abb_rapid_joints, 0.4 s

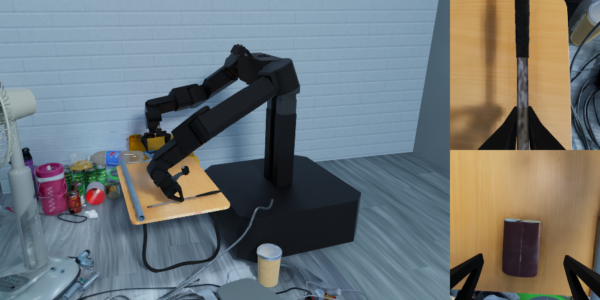R joints -39 45 43 -71 -28 78 41, 525 -287 103, 0 35 -94, 100 4 1, 93. L joints 68 -15 -117 57 -53 -37 73, 513 140 35, -57 -5 -82, -7 100 -1, 12. Torso joints 279. Base. Camera 840 1598 790, -31 -88 -34, -94 34 0
T_ROB_R: MoveAbsJ [-39.3,44.7,42.8,-70.8,-28.0,77.8,40.6], vmax, fine, tool0;
T_ROB_R: g_MoveTo 93.2;
T_ROB_L: MoveAbsJ [68.0,-15.3,-117.1,56.6,-53.5,-36.7,72.7], vmax, fine, tool0;
T_ROB_L: g_MoveTo 11.7;
Set_torso [279.4];
Set_base [0.0,0.0,0.0];

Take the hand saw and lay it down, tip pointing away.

T_ROB_R: MoveAbsJ [-40.7,45.5,46.9,-70.0,-22.8,76.0,32.5], vmax, fine, tool0;
T_ROB_R: g_MoveTo 94.2;
T_ROB_L: MoveAbsJ [66.7,-14.3,-117.6,54.5,-57.4,-34.1,74.1], vmax, fine, tool0;
T_ROB_L: g_MoveTo 0.0;
